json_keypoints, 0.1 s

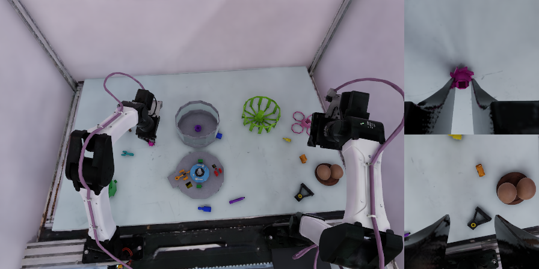R 251 -384 215, 49 -12 -86, -23 -97 0, 51. L 408 193 29, 25 -8 -97, -28 -96 0, 16. Camera -91 5 923, 49 -2 -87, -7 -100 -1
{"right": {"points": [192.0, -369.4, 318.3, 259.4, -349.3, 214.9, 243.0, -418.0, 215.0]}, "left": {"points": [378.0, 202.2, 145.3, 402.9, 175.8, 29.5, 413.0, 210.2, 29.4]}}

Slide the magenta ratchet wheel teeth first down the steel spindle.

{"right": {"points": [192.1, -369.4, 318.4, 259.4, -348.8, 214.8, 242.8, -418.5, 214.9]}, "left": {"points": [366.1, 188.8, 176.9, 392.1, 168.5, 61.1, 398.8, 187.3, 61.0]}}
